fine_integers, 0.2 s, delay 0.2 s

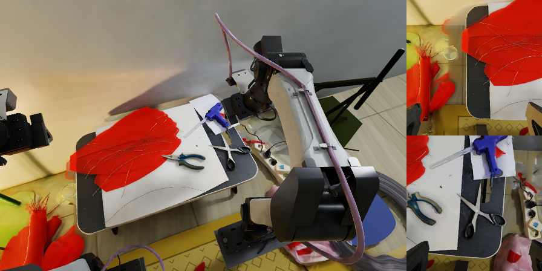R 266 -261 231, 44 6 -89, 11 -99 -2, 85. L 275 258 301, 48 -1 -88, 2 -100 2, 90. Camera -110 -15 693, 57 -20 -80, -33 -94 1
26575,-26147,23061,-30142,-1551,-7092,8528,27535,25795,30139,30324,413,7664,8960

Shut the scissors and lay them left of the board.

26227,-26561,17719,-29473,-3971,-7399,8476,27535,25795,30139,30324,413,7664,8960
